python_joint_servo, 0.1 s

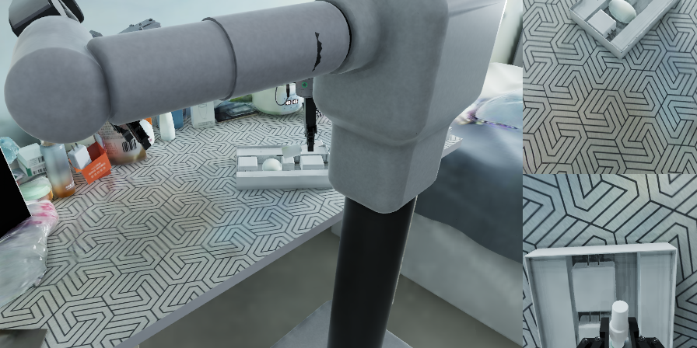R joints 96 37 -120 -116 -35 -52 53, 276 -120 89, -3 -5 -100, -72 69 -1, 17. L joints -92 83 93 -104 -26 22 -79, 358 303 222, 3 -39 -92, -100 -8 0, 48. Camera -370 643 613, 63 -58 -52, -68 -74 0
right.servo_j([1.683, 0.648, -2.099, -2.033, -0.605, -0.905, 0.933])
right.gripper.move(0.017)
left.servo_j([-1.601, 1.453, 1.627, -1.818, -0.453, 0.382, -1.380])
left.gripper.move(0.048)

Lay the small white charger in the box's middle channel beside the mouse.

right.servo_j([1.651, 0.642, -2.084, -2.046, -0.681, -0.937, 0.898])
right.gripper.move(0.001)
